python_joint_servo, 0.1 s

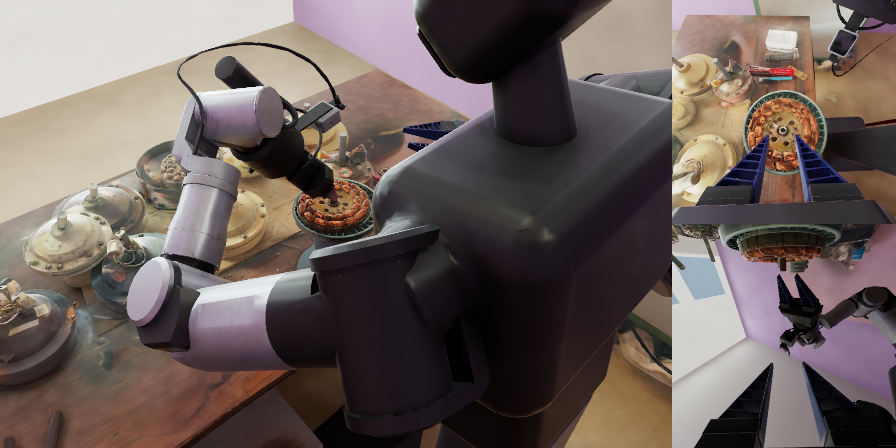R joints 19 -22 -19 -115 -136 66 -4, 299 -188 315, 60 77 21, -79 62 1, 43. L joints -59 27 -28 -97 73 86 120, 379 -72 224, -1 -64 -77, -100 2 -1, 40. Camera -195 457 862, 53 -51 -68, -69 -72 0
right.servo_j([0.339, -0.383, -0.329, -2.008, -2.377, 1.156, -0.078])
right.gripper.move(0.043)
left.servo_j([-1.032, 0.475, -0.497, -1.685, 1.273, 1.507, 2.102])
left.gripper.move(0.040)

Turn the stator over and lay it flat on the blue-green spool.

left.servo_j([-1.025, 0.457, -0.515, -1.668, 1.255, 1.489, 2.108])
